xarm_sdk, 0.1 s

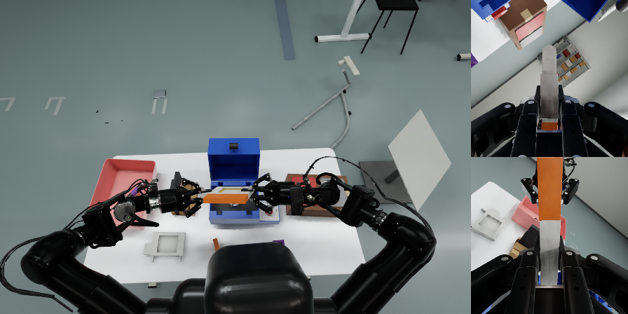R 356 -32 334, 13 96 -25, 79 5 61, 19. L 367 94 311, 24 -93 -27, 80 3 61, 19. Camera 32 2 1157, 49 -1 -87, -3 -100 -1
right.set_servo_cartesian([356.0, -32.4, 334.1, 112.3, -49.1, 154.8])
right.set_gripper_position(187)
left.set_servo_cartesian([366.9, 93.7, 311.2, 113.8, 48.6, 32.8])
left.set_gripper_position(187)

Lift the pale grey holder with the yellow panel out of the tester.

right.set_servo_cartesian([356.2, -32.3, 333.7, 112.5, -49.1, 154.6])
right.set_gripper_position(0)
left.set_servo_cartesian([366.7, 93.8, 310.9, 113.8, 48.6, 32.7])
left.set_gripper_position(378)
